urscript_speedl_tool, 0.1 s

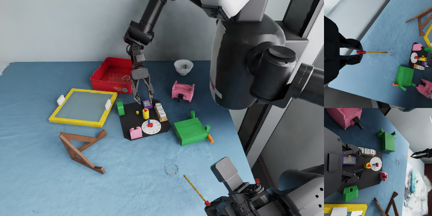R -83 658 744, 19 77 -61, -95 0 -30, 44. L 154 665 253, -26 88 39, 83 0 55, 14. Camera 724, 0 68 73, 100 0 0

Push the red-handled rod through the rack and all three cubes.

speedl(in_tool([0.020, 0.012, 0.015, 0.00, 0.11, 0.02]), a=5) # right
rq_move(134) # right
speedl(in_tool([0.000, 0.000, 0.000, 0.00, 0.00, 0.00]), a=5) # left
rq_move(255) # left
